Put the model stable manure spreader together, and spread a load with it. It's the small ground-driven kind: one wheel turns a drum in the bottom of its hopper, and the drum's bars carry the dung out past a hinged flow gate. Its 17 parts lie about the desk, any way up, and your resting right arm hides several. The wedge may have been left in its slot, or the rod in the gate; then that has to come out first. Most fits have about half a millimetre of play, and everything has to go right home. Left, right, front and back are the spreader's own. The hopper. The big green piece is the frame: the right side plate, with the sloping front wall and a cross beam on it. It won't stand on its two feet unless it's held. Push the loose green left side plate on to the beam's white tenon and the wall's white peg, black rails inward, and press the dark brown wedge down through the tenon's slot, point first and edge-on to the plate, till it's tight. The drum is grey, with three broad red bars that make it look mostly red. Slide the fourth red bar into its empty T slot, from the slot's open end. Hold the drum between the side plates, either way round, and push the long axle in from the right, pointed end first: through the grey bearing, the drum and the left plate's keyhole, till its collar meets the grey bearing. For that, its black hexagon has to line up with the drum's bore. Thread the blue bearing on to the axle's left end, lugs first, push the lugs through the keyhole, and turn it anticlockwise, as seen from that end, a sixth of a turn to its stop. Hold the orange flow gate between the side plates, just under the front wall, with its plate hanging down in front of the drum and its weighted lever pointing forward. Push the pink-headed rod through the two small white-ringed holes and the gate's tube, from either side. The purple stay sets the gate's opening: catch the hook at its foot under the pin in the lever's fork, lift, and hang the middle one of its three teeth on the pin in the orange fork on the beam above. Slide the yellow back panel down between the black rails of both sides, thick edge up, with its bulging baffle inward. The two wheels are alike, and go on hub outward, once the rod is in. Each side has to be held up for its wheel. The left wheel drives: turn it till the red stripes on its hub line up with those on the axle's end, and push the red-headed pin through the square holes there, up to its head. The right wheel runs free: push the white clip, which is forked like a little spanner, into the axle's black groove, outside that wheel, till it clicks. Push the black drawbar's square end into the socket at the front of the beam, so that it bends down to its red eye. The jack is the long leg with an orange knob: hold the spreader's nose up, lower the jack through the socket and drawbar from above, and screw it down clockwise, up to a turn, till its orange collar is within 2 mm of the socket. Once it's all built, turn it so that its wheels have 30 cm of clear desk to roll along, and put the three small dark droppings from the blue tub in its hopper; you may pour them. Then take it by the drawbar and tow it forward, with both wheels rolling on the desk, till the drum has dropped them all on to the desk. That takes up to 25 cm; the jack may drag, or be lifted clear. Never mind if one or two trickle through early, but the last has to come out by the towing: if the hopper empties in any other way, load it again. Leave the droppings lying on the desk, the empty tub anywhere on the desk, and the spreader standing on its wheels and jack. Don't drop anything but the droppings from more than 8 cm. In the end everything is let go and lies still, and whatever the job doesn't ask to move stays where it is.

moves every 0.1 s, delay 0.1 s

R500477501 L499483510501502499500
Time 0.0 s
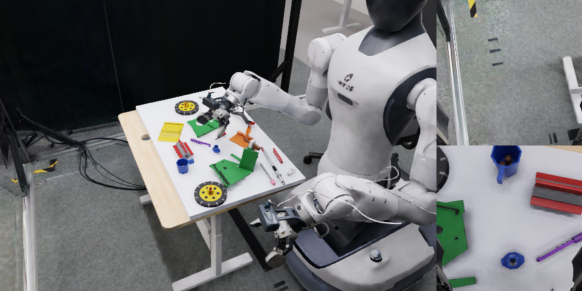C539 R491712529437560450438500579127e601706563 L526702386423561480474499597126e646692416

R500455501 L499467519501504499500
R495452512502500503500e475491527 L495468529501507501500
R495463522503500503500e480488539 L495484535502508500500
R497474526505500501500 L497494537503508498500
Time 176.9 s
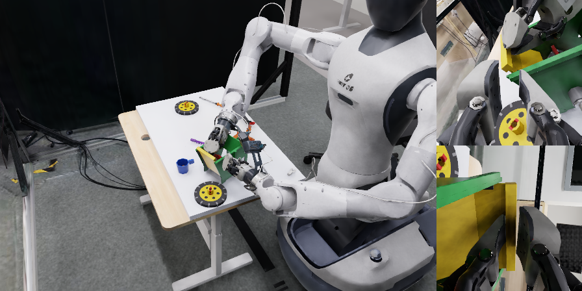C539 R495708490461528412478405480009e548634594 L510701479437502577571540557015e622679408

R502507501
R502507501
R503507502
R503506502
R502506502
R502507502
R502507502
R502506502
R502506502
R502507502
R502507502
R502506502
R501504501
R500501500500499499492
R500504501
R501507502
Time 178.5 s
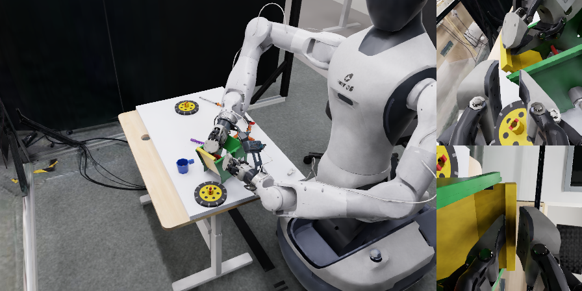C539 R494708490462527412478404480009e548634593 L510701479437502577571540557015e622679408

R502507501
R503507501
R503507501
R503507502
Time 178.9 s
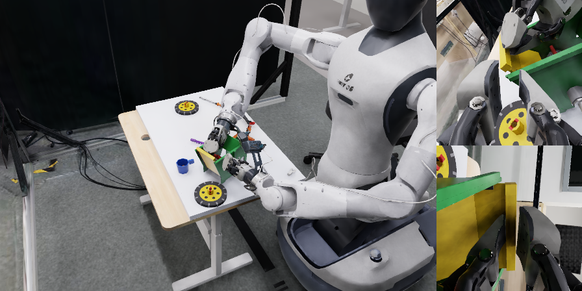C539 R494708490462526411479404481009e548634593 L510701479437502577571540557015e622679408

R503507502
R502507502
R502507502
R503507502
R503507502
R502507502
R502507502
R503507502
R503507502
R502507502
R502505501
R501503501
R500501500500500499492
R500499500
R500498500500500500514
R500498499500500500508
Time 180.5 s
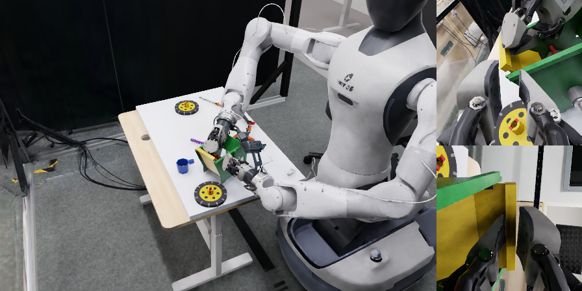C539 R494708490462527412478404481010e548634593 L510701479437502577571540557015e622679408

R499498499500500500505
hold
hold
hold
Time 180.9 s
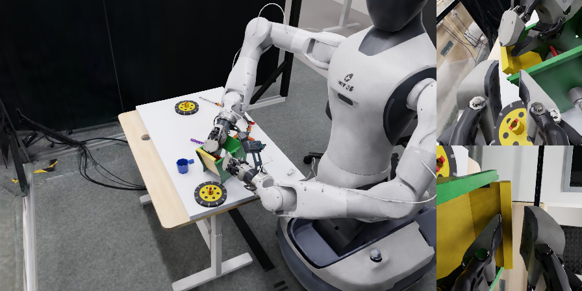C539 R494708490462527412478404480017e548634594 L510701479437502577571540557015e622679408

R500498502
R501497505
R502498506
R503498505
R504498505
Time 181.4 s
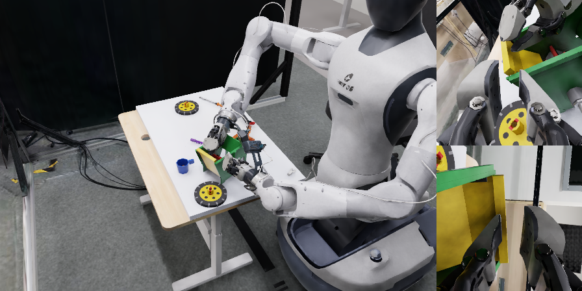C539 R494707492461527412478404481017e549634595 L510701479437502577571540557015e622679408

R504499505
R503500503
R502501501
R502501500
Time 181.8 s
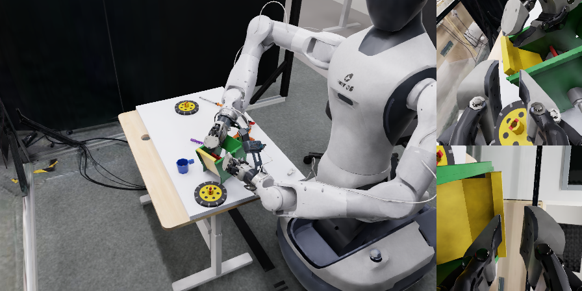C539 R495706493461526412478404481017e551633597 L510701479437502577571540557015e622679408

R502502501
R502502501
R502502501
R502502500
R502502500
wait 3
R503490506 L514507501502503497500
R505479511 L528513501504506494500
R504472513 L533517500504507493500
R504479506498500495500 L533516500503507494508
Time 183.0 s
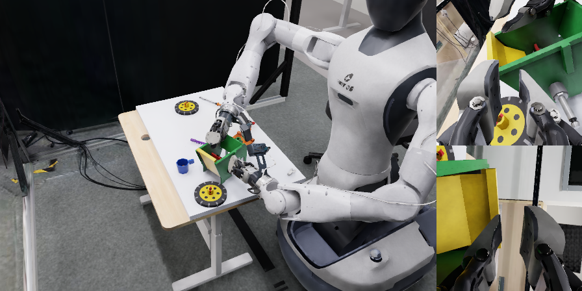C539 R497702496462528412478405480017e554633601 L516704479441503581576535554015e625680406

R503487500497500490500 L534516501504507494508
R503491498498500489500 L533517501504506493505
R502494497498500488500 L533517502504506493500
R501496495497500488500 L534516502504507493500
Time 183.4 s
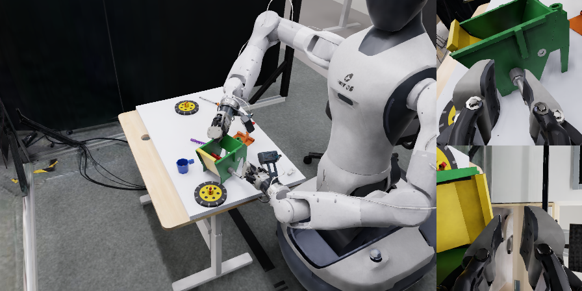C539 R499698496467530411464408482017e558632605 L530710479449503586584525548022e631680403

R500499494498500489500 L533517501504507493500
R502501494498501488500 L533516500504507493505
R503501495498502488500e499504500 L534517501504507493505
R503500495498502488500e500505500 L533518500503506493500
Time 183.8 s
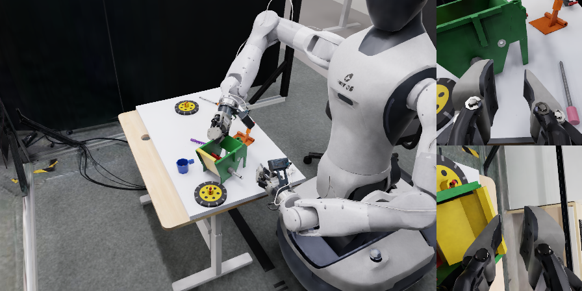C539 R500698494471533410448416486017e557632604 L543715480459502591590514540025e636681400

R503499496497504488500 L533518501503506493500
R503500496497505489500 L534518501503507493500
R504501497497505489500 L533518501503507493500
R505501496497506486500 L519512499502503496500
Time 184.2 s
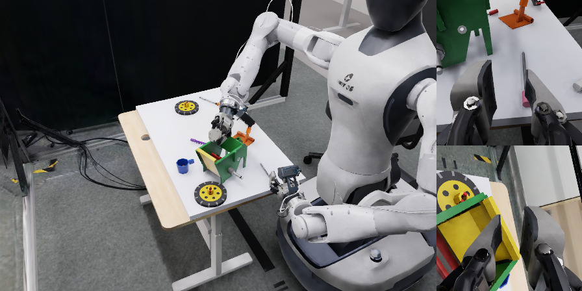C539 R501698493472534410433426493017e557633604 L556722480468501595595503532027e640681399

R505501496496508484500 L506505499
R506500496496509484500
R507501497497509484500 Le495495496
R508500496496510485500 Le494494495
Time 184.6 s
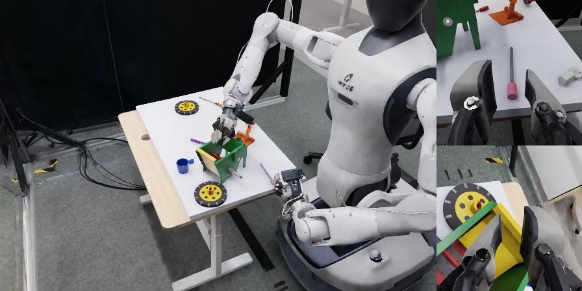C539 R503699491469536412418443506017e558634605 L559724480469500595595500531027e641681399

R507499497496511485500
R508500497496511485500
R507499497496511485500
R508500498496512486500
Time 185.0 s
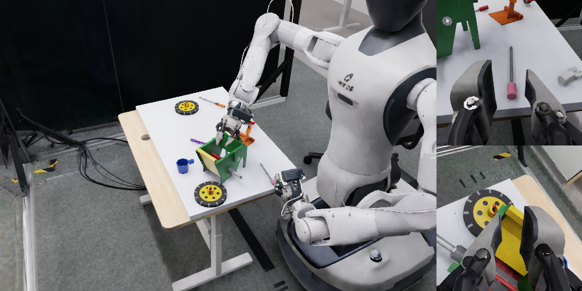C539 R506699490463538416410464523017e559635606 L559724480470500595595500530027e639680398

R508499498496512487500e504507503
R509500498496512486500
R508500498496514487500
R508500498496514488500 Le495496497
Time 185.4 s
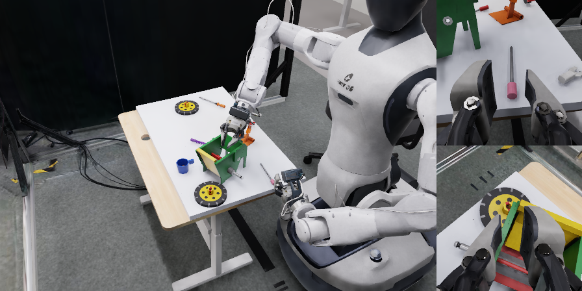C539 R509700490455542421411484543017e560637607 L559724480470500595595500530027e639679397

R510500497496513488500 Le495495496
R510500497496513488500
R510500497496514489500
R509500498497514489500
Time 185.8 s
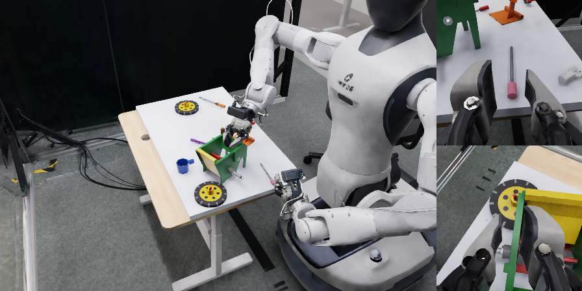C539 R512700490445547431424505564017e558637605 L559724480470500595595500530027e638678397

R510499498497514489500
R509498497496514490500
R510499497496514490500
R510500498496515490500
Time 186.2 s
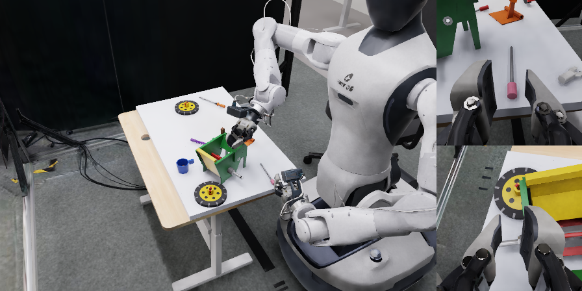C539 R515701490439553441440518578017e555638602 L559724480470500595595500530027e638678397

R509499498496515490500
R509500498496514490500
R508499498496515491500 Le496496498
R509499498496515491500 Le495496497
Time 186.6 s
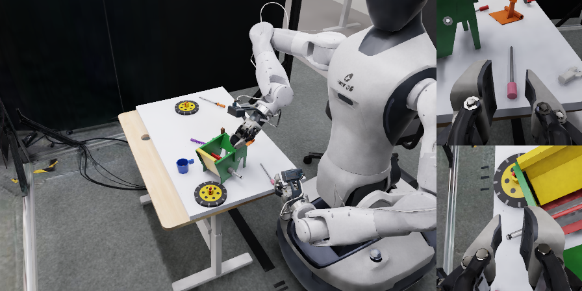C539 R518702491434560455467530589017e551642597 L559724480469500595595500531027e638678396

R509499497495515491500
R507499498495515492500
R507499499495515492500
R507500499495516492500e489500481
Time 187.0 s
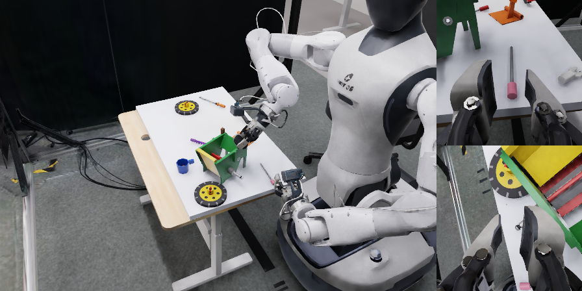C539 R521702492434566465490538592017e547646591 L559724480470500595595500530027e637677396

R506500499495516492500e487493479
R504499501496516493500
R505500502495516493500
R506501501494516492500
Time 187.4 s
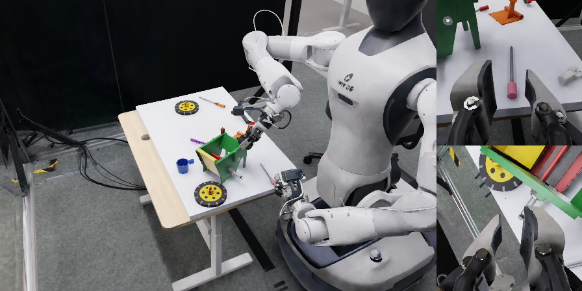C539 R524703493435572477517544588017e543645584 L559724480470500595595500530027e637677396

R507504502495516491500e492487486
R506504502495515491500e493483488
R504503503495514491500
R506506505494515490500
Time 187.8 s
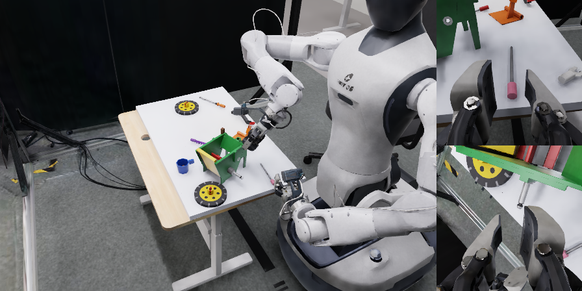C539 R528705494442580485543546578017e541643579 L559724480470500595595500530027e637677396

R508507504493515490500
R510510506494514488500e500489503
R510512507493513487500e501486507
R507512508493512488500
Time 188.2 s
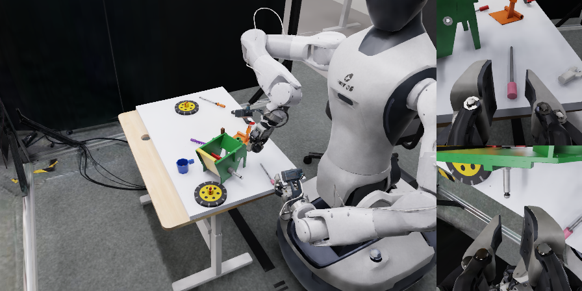C539 R532709496454588488566543562017e541642580 L559724480470500595595500530027e637677396

R510515509494512487500
R512518509494512485500
R514519509493511485500
R515522510493509484500e512502521 Le496497498
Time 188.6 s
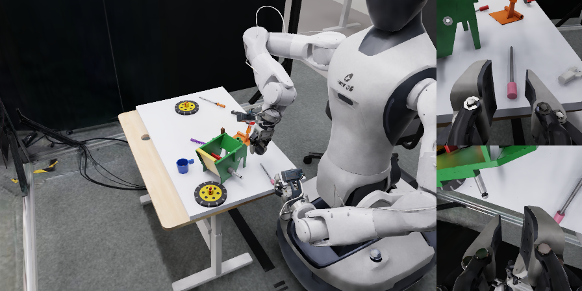C539 R537716499470594485582533546017e544642586 L559724480470500595595500530027e637677396

R517524511494508483500e513503521 Le496497498
R515524512495506484500
R514522510496504486500
R512519509497504489500
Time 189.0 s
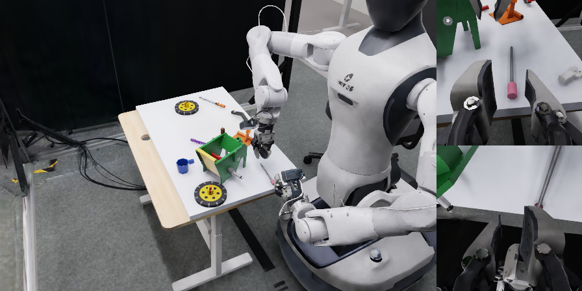C539 R544725502491597478592517536017e549644594 L559724480470500595595500530027e636676395

R506511506499503494500
R506510505499502494500
R506510503498501494500
R506510505499502494500
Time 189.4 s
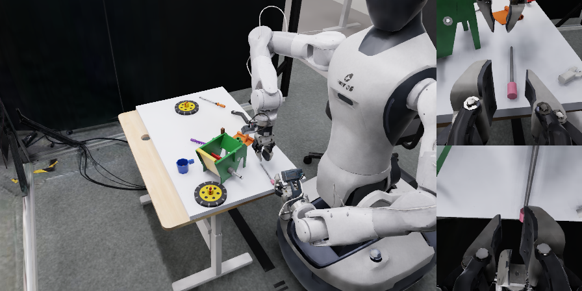C539 R548730504500597475594508533017e551645596 L559724480470500595595500530027e636676395

R505508504499501495500
R504507503499501496500
R503506503499501497500
R504506503499501497500
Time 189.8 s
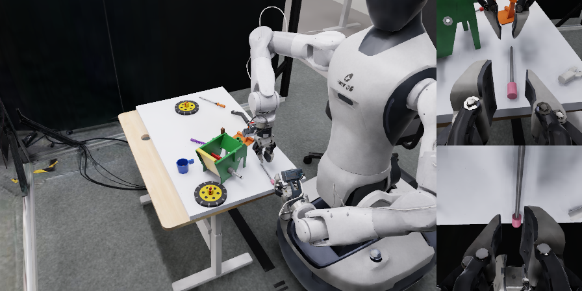C539 R550733505506596473595503532017e552646598 L559724480470500595595500530027e636676395

R503506503499501496500
R503505502499501497500
R501503502
R500501501
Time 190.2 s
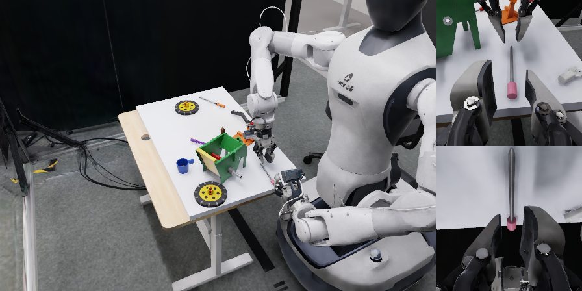C539 R551735506510596472595499531017e553646599 L559724480470500595595500530027e636676395

hold
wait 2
R501507497
R502513495
R503514495501499500500
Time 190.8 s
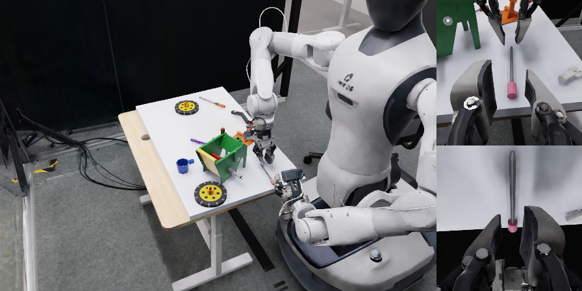C539 R551736506509595472595500530017e553647598 L559724480470500595595500530027e636676395

R502511496
R501507498
R501506499
R501506498
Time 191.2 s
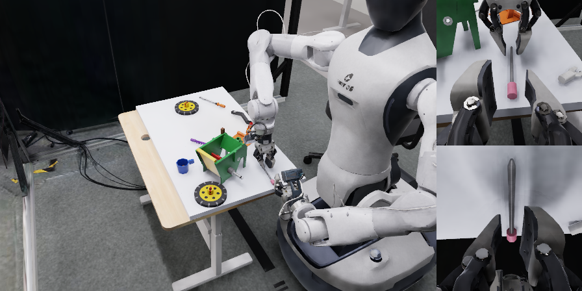C539 R552740504509596472595500531017e551648595 L559724480470500595595500530027e636676395

R501507498
R501507498
R502507498
R501506498
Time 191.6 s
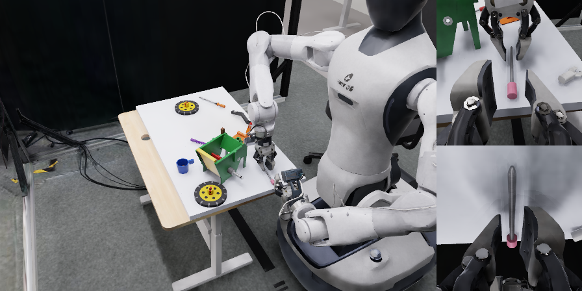C539 R552742504509596472595500531017e550649594 L559724480470500595595500530027e636676395

R501503499501500500483
R500501499501500500483
R500500499500500500494
hold
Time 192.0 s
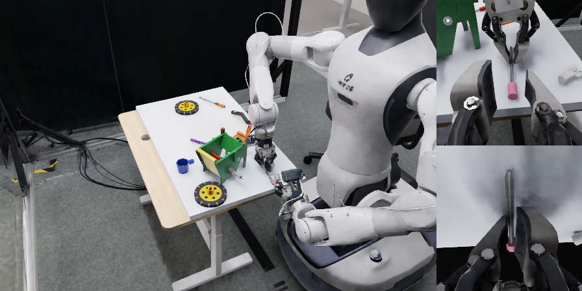C539 R552744503510596473595499531005e550649594 L559724480470500595595500530027e636676395

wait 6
R500489500
R500478500
R498471499
R498469498501500501496
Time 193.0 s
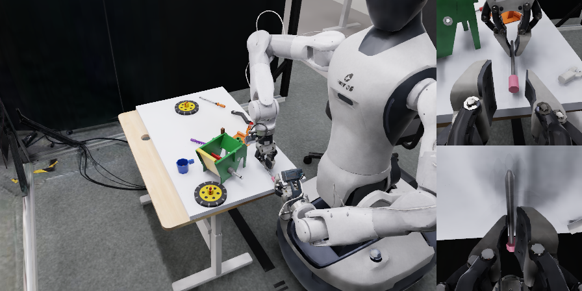C539 R553738504510596473595498531005e550648595 L559724480470500595595500530027e636676395

R498468498502500502496
R498468497
R498480498
R498492499
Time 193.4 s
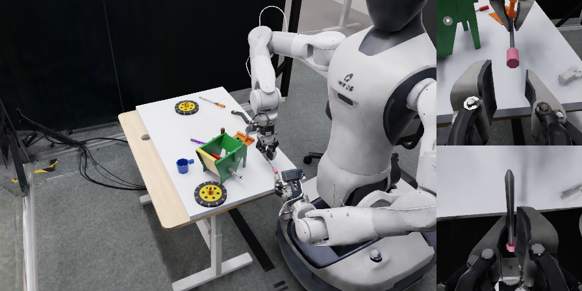C539 R552727503509596475595499530005e551645596 L559724480470500595595500530027e636676395

hold
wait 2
L497500508
L495501514
L495500516
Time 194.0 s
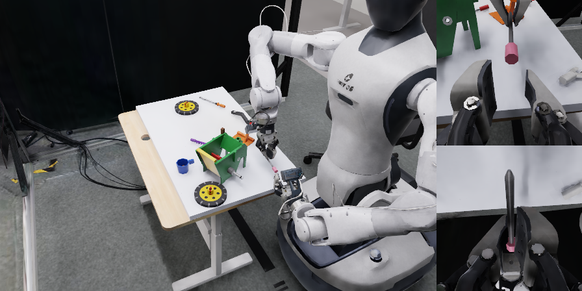C539 R552726503508596475595500531005e551644596 L559724481470501595595500530027e636677396

L496501513
L497500508
L497500506
L497500506
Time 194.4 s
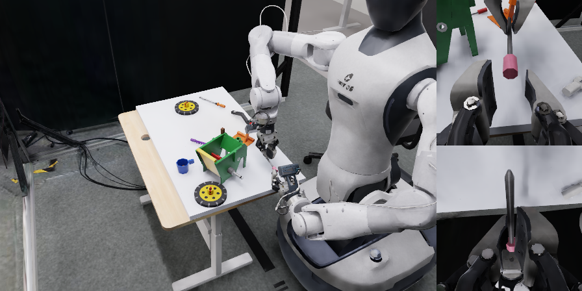C539 R552726503508596475595500531005e551644596 L558724486470500595595500530027e634678398

L497500508
L497500508
L497500507
L498500505
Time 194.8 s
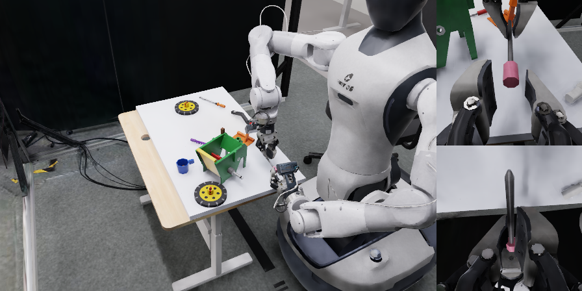C539 R552726503508596475595500531005e551644596 L557724489470500595595500530027e633679400

L499500503500500500474
L499500501500500500474
L499500501500500500485
L499500501500500500487
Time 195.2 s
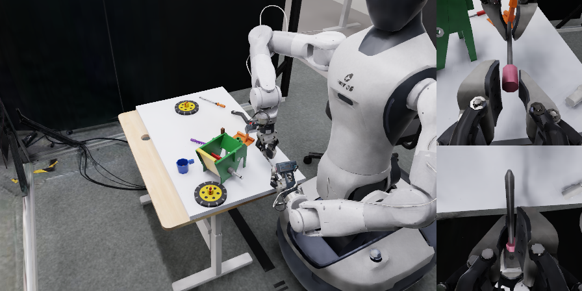C539 R552726503508596475595500530005e551644596 L556724490470500595595500530015e633679400

L499500500500500500487
L500500500500500500487
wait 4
R500500499501500500514
R500500500501500500512
R500500500500500500508
hold
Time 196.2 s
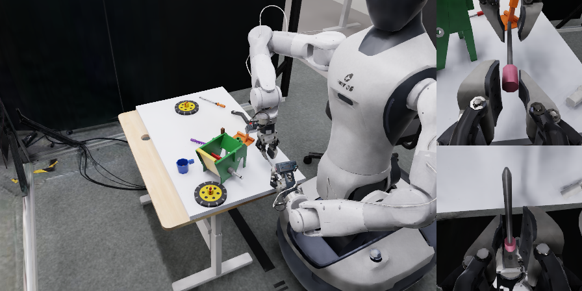C539 R553726503509597476595499531015e551644596 L556724490470500595595500530015e632679400

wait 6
R498486505500501500500
R497472509
R495476506500501501500
R492488515500508500500 L495501495500493500490
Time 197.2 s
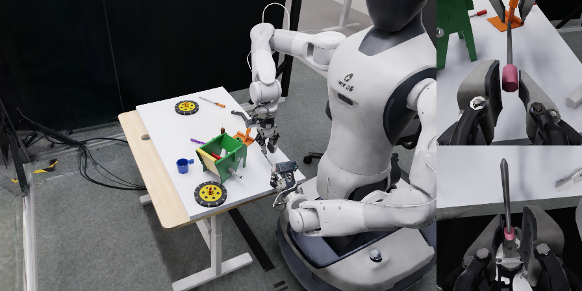C539 R552720505509597476596499530016e554642600 L556724490470500595595500530015e633679400

R491495527501515498500 L491501489500487500490
R490499534501518498500 L491501488501485499490
R491501535500518499500 L491500489501485500490
R495502523500511499500 L496499494501491500490
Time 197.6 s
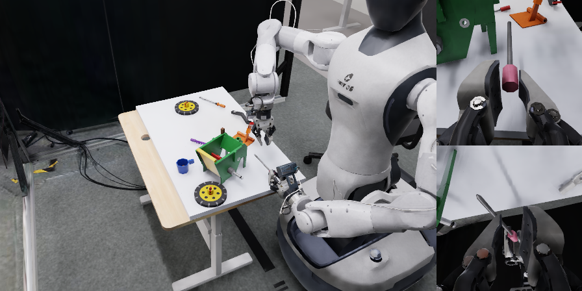C539 R548718516505597475599497510016e562641608 L552725486453501588588501547015e638680399

R497502523500509499500 L496499496501493499490
R496502530500511499500 L491500495501490500490
R496503533501512499500 L492500495501490500490
R497502532500512500506 L492501497500490500490
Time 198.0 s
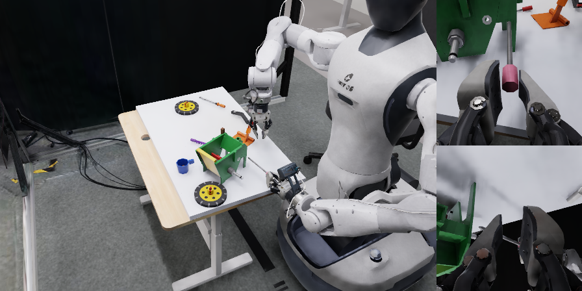C539 R546718527502597474600496494016e575641616 L549725483442500581581500558015e643682399

R497501534500513501506 L490500498500489500490
R498501532500512501500 L492499499501490500490
R498501530499514502500e535488510 L496498501501495500490
R497500531499517502500e535486508
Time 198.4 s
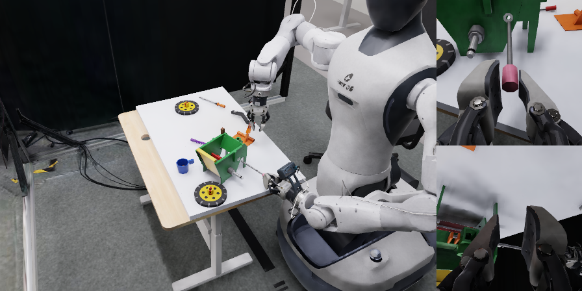C539 R544718540495596473597498476021e590640622 L546725482431500572572501569015e646684401

R499501522501510501500
R498500515501510501500
R496499517500515501500
R498500513500510500500
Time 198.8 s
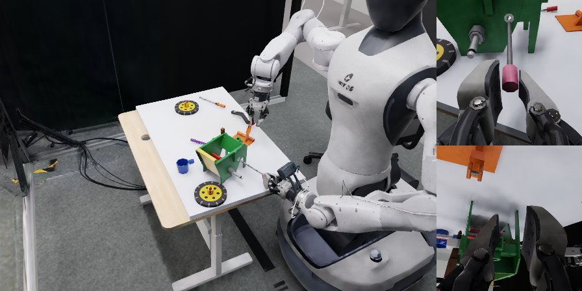C539 R542718549488596475591501458021e600636624 L546725482430500572572501570015e646684401

R498501511500510500500
R497501512500514500500
R498501509500511500500
R499502506500506499500
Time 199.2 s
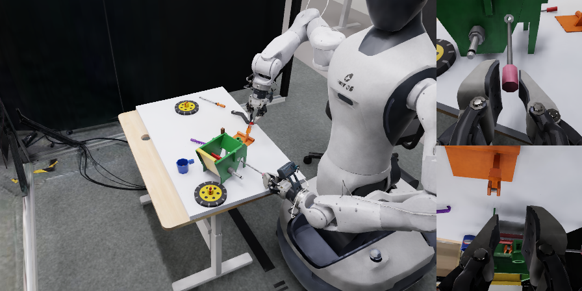C539 R541718555483596478582502443021e605636624 L546725482430500572572500570015e646684401

R498503506501505498500
R498503508501505498500
R498503506501504498500
R498503507501505499500
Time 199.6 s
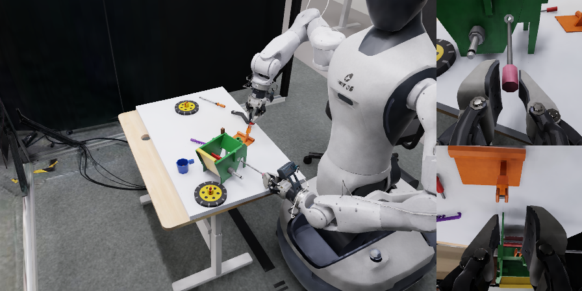C539 R540719557483597480578501437021e605636624 L546725482430500572572500570015e646684401

R498502506500504499500e503506500
R499502506500504498500e503507500
R499502503
hold
